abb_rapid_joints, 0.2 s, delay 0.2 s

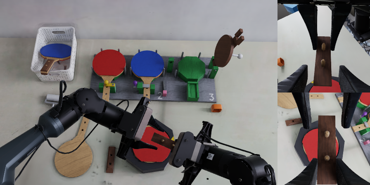R joints 21 56 -45 26 51 -62, 205 -145 244, 41 51 -75, 90 -36 24, 23. L joints -38 101 -80 -59 60 105, 225 -83 257, -16 -80 -58, -90 36 -25, 44. Camera -2 -50 946, 46 2 -89, 4 -100 0
T_ROB_R: MoveAbsJ [21.5,56.0,-45.2,25.6,51.0,-61.9], vmax, fine, tool0;
T_ROB_R: g_MoveTo 23.2;
T_ROB_L: MoveAbsJ [-37.6,101.3,-79.7,-58.7,60.2,105.3], vmax, fine, tool0;
T_ROB_L: g_MoveTo 44.5;

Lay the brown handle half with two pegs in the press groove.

T_ROB_R: MoveAbsJ [20.1,64.8,-45.2,20.2,41.1,-48.9], vmax, fine, tool0;
T_ROB_R: g_MoveTo 0.0;
T_ROB_L: MoveAbsJ [-33.3,104.5,-82.0,-59.3,60.4,104.2], vmax, fine, tool0;
T_ROB_L: g_MoveTo 45.7;
